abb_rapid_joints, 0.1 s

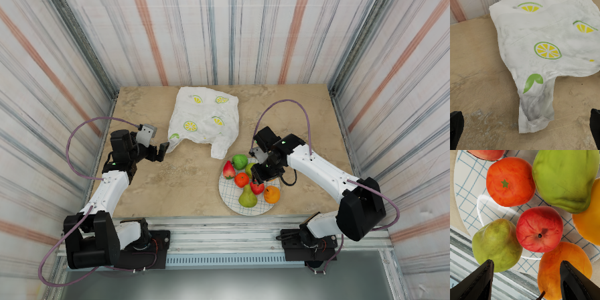R joints 34 79 61 -63 -11 10, 194 -133 125, 0 24 -97, 43 -88 -22, 52. L joints 4 66 35 -3 24 18, 346 264 160, 79 -34 -51, -42 -91 -4, 95. Camera -169 -7 965, 50 0 -87, -1 -100 -1
T_ROB_R: MoveAbsJ [34.3,79.3,61.0,-63.3,-11.5,9.7], vmax, fine, tool0;
T_ROB_R: g_MoveTo 52.4;
T_ROB_L: MoveAbsJ [4.3,65.7,34.7,-2.8,24.2,17.8], vmax, fine, tool0;
T_ROB_L: g_MoveTo 94.9;

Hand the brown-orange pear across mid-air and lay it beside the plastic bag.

T_ROB_R: MoveAbsJ [34.3,79.5,61.4,-64.1,-11.4,9.5], vmax, fine, tool0;
T_ROB_R: g_MoveTo 55.9;
T_ROB_L: MoveAbsJ [4.3,65.7,34.7,-2.4,24.1,17.9], vmax, fine, tool0;
